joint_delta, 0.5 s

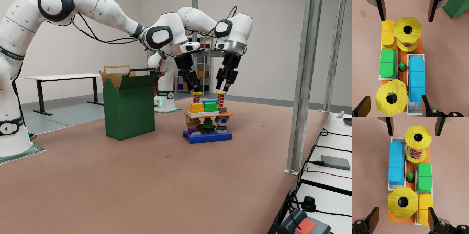R joints 51 32 -1 -84 1 136 -2, 512 85 241, 21 26 -94, 78 -62 0, 74. L joints 143 -35 -160 -76 -29 101 115, 608 182 240, -20 -24 -95, -79 62 1, 75. Camera 1120 -907 397, -57 79 -24, 81 58 0

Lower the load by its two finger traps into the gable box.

R500540502535500507500501 L444474574493440507529499
